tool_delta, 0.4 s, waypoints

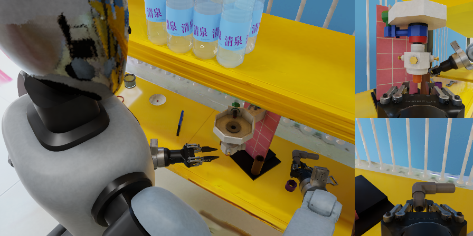R 467 886 630, 17 47 86, 98 3 -21, 24. L 141 821 622, 100 -2 8, 8 1 -100, 33. Camera 924, 0 71 70, 100 0 0

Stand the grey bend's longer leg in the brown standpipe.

R514500493500501500490 L500500500500500500501
